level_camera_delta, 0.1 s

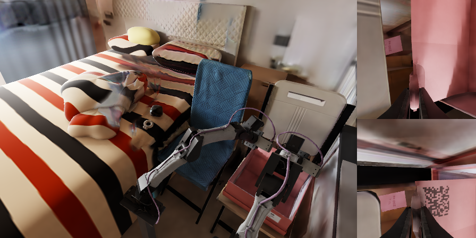R 625 735 603, 80 56 21, -42 78 -46, 8. L 454 726 747, 72 62 32, -44 76 -47, 8. Camera 911, 0 60 80, 100 0 0

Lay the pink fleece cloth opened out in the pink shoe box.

R500535497493499506492 L503539501495498505492
